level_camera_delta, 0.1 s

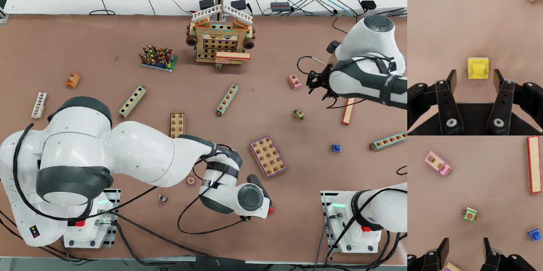R 431 838 455, 1 100 0, 86 -1 -51, 51. L 116 1004 57, 0 100 1, 48 1 -87, 56. Camera 1044, -1 95 33, 100 1 0

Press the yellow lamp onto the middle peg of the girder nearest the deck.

R500500500500500500499 L505519497499500501501
